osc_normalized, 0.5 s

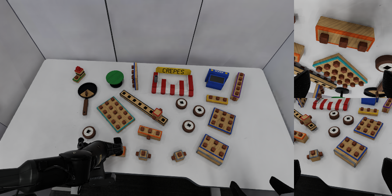R 103 -263 227, 82 21 -53, 19 -98 -10, 99. L 213 149 105, 52 -1 -85, -18 97 -13, 88. Camera 20 -8 695, 56 4 -83, 7 -100 0

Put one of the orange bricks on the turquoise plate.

[0.000, 0.000, 0.000, 0.000, 0.000, 0.000, -1.00, 0.004, -0.035, -0.123, 0.097, 0.020, -0.148, -0.77]
